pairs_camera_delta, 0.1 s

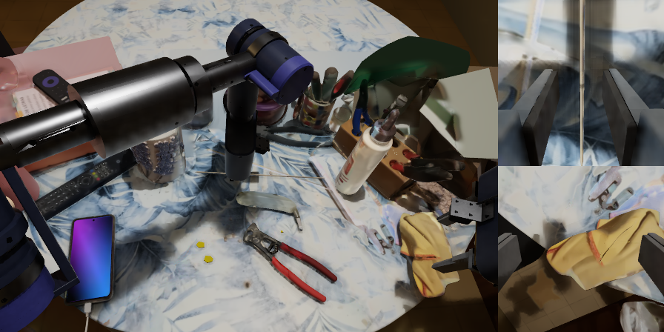R 298 115 507, -20 46 86, 37 -78 51, 72. L -26 4 692, -8 53 85, 0 85 -53, 26. Camera 618, 8 -52 -85

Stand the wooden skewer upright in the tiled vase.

R: position x=+0 y=+0 z=+0 rotation rx=+0.0 ry=+0.0 rz=-0.1 grip=-1 | L: position x=+0 y=+2 z=+1 rotation rx=+0.0 ry=+0.1 rz=+0.0 grip=-1
